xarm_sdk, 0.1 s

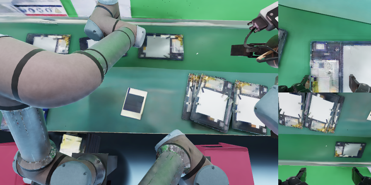R 374 -293 425, 49 -1 -87, 0 100 -1, 88. L 646 141 25, 0 -1 -100, -23 97 -1, 77. Camera 104 10 878, 29 1 -96, 3 -100 0
right.set_servo_cartesian([373.6, -293.3, 424.6, -179.1, 29.6, -179.5])
right.set_gripper_position(850)
left.set_servo_cartesian([646.5, 140.7, 25.3, -179.7, 0.2, -166.9])
left.set_gripper_position(748)

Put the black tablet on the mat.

left.set_servo_cartesian([647.7, 131.3, 8.4, -179.7, 0.1, -167.0])
left.set_gripper_position(753)
